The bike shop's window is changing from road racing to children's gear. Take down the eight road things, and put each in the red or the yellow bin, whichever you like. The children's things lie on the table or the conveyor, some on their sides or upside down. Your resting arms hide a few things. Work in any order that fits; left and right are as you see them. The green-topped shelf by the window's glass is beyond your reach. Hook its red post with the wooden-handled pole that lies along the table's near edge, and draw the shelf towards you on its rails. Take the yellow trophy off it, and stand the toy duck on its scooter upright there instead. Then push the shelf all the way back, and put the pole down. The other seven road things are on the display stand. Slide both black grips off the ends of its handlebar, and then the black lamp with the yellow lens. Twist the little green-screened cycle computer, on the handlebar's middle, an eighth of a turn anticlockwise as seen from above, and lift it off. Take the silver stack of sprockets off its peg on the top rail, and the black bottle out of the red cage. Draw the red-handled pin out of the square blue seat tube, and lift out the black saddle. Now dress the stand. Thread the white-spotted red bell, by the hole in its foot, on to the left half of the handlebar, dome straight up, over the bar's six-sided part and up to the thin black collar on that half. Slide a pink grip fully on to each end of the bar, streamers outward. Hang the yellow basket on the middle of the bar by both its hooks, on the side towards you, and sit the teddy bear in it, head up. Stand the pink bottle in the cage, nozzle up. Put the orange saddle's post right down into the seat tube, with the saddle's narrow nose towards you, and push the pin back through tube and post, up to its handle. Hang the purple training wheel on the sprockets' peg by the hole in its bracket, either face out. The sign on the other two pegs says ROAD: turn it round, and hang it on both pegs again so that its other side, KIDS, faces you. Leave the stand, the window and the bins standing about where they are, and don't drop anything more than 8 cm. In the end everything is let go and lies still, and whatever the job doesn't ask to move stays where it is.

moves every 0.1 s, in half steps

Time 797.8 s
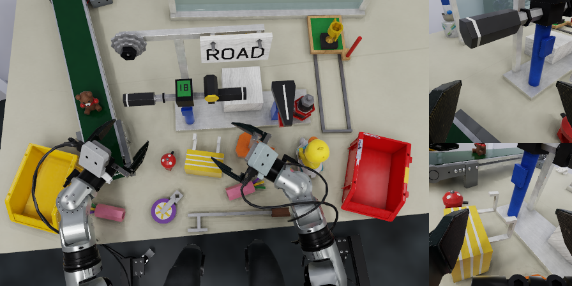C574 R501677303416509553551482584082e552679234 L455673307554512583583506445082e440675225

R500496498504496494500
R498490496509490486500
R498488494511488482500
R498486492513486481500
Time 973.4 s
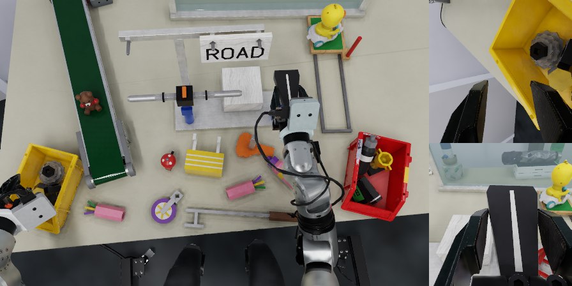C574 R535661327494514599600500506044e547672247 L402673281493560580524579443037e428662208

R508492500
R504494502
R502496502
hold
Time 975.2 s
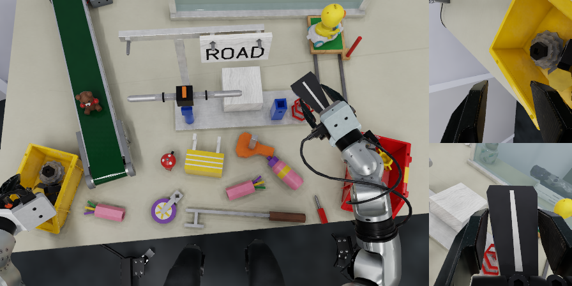C574 R545658321451520585576461553044e569659238 L402673281493560580524579443037e428662208

R542504456496458452490
R546504452494462448490
R550506448492462446490
R553506444493464444490
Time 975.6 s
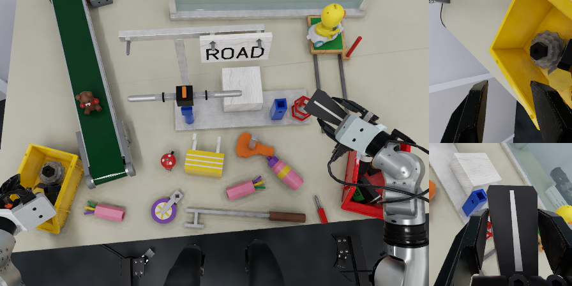C574 R552658312441541569544444570044e575651234 L402673281493560580524579443037e428662208

R555506440492464446490
R553506440492468448490
R553502442494470452490
R546502452496476460490
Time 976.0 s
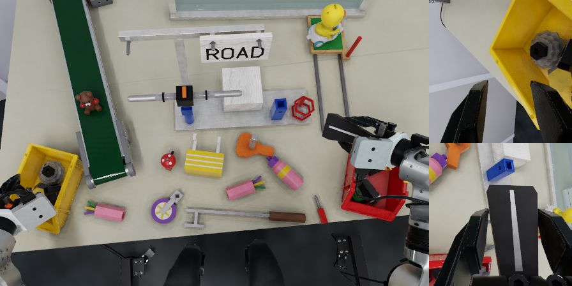C574 R560660301443562554508439579044e577645231 L402673281493560580524579443037e428662208

R540500462495482468490
R527498479499492482490
R518498491500500492490
R512496499
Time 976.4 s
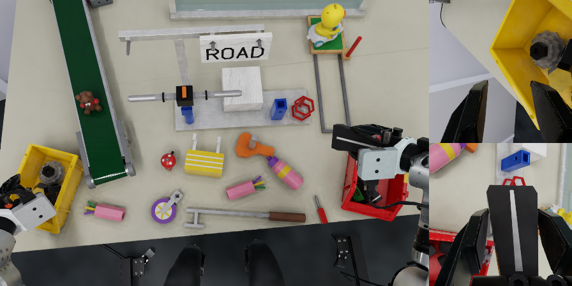C574 R563660298447569548495440580044e577643230 L402673281493560580524579443037e428662208

R512496501
R510492500
R510494500
R508496500
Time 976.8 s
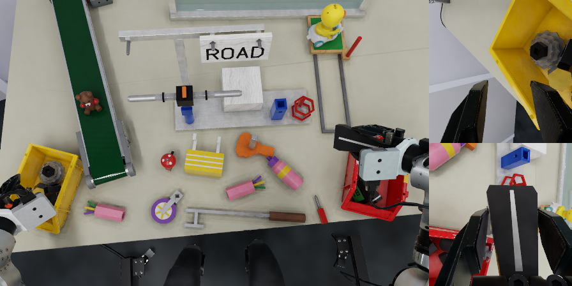C574 R564660297447569549496440580044e577643230 L402673281493560580524579443037e428662208

R504496502
R504498500
hold
hold
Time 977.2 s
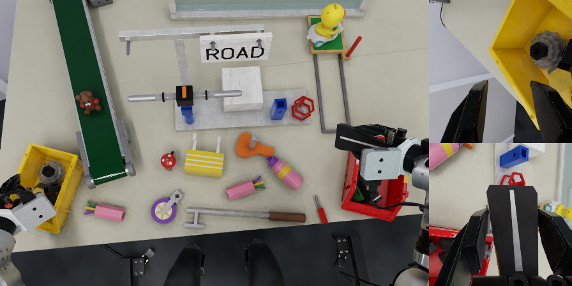C574 R564660298448569550497440580044e578642230 L402673281493560580524579443037e428662208

Re502472494
Re500442490
R496506498e496424492
R494514498496498506490e492442500
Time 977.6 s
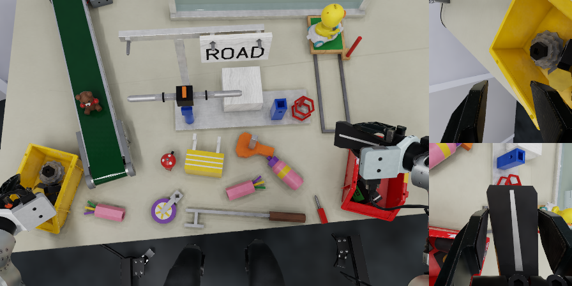C574 R563658298447569550494439579044e578635229 L402673281493560580524579443037e428662208

R506514496496502504490
R514508497498506504490
R516486501506508504490
R508472506510506502490
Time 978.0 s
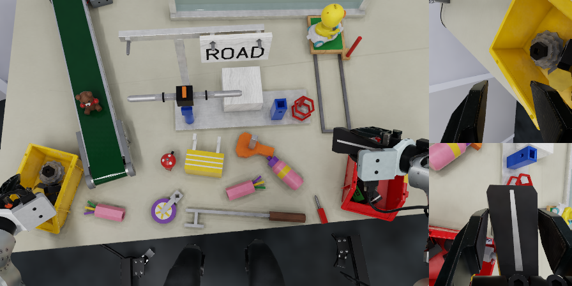C574 R563661297447570547495442581044e577632229 L402673281493560580524579443037e428662208

R504478506508502502490
R504490502
R504500498
hold
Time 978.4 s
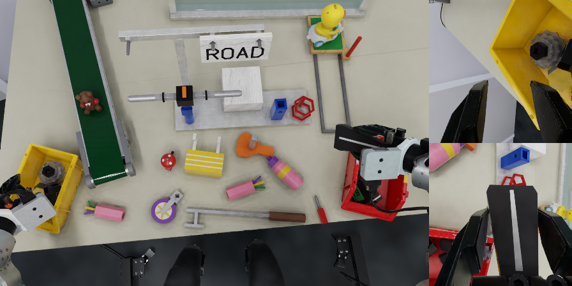C574 R564660297447569549496440580044e577631229 L402673281493560580524579443037e428662208

hold
hold
R509504486499492488490
R517512473495484478490
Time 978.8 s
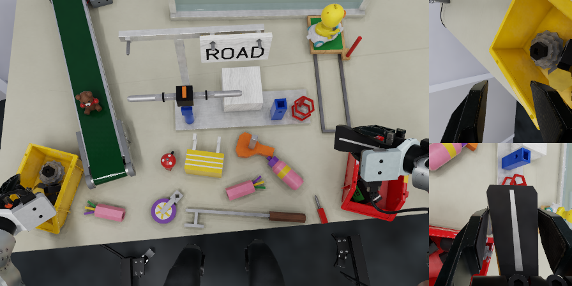C574 R564660296447570548493440580044e577631228 L402673281493560580524579443037e428662208

R526518459494474466490
R530524455494468460490
R528518459500466458490
R524512465504464460490
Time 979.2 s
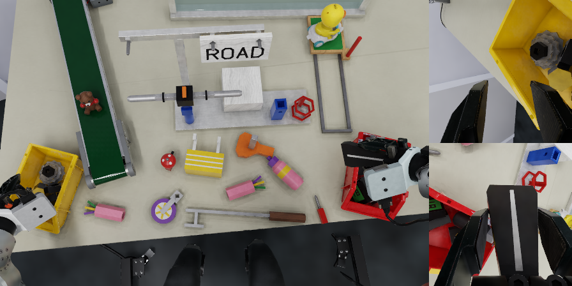C574 R568662290456581538465446576044e577630228 L402673281493560580524579443037e428662208

R521508471504466462490
R521506475506466464490
R527512473502472462490
R536518468496474462490
